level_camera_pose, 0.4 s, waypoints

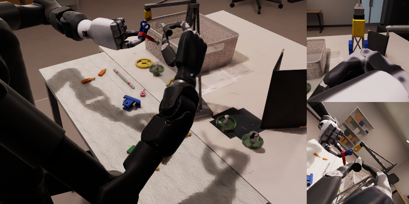R 33 336 783, -47 -6 88, 62 -74 28, 16, tips 6 97 169, 8 138 178, -12 101 122, -23 102 121, -37 101 123. L -41 393 879, 93 23 29, 30 -3 -95, 31, tips 29 107 163, 31 162 168, 30 111 106, 50 114 101, 65 118 97. Camera 683, -1 58 82, 100 1 0
R508584446453494588562426528016t500500500i500500500m500500500r500500500l500500500 L490598470593523529530497405031t500500500i500500500m500500500r500500500l500500500

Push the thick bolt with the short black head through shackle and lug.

R503584445454482587567429521000 L490598470593523529530497405015t500499500
